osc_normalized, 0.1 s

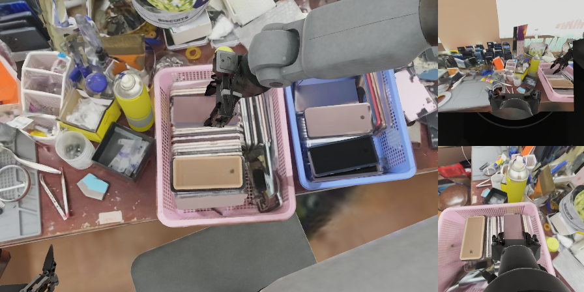R 470 -78 91, 15 38 -91, 93 -37 0, 67. L 293 322 231, 78 -24 -57, -29 -96 0, 89. Camera 126 25 1090, 25 -10 -96, -36 -93 0

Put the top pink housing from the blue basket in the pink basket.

[0.000, 0.001, -0.012, 0.000, 0.000, 0.000, -0.24, 0.000, 0.000, 0.000, 0.000, 0.000, 0.000, -1.00]
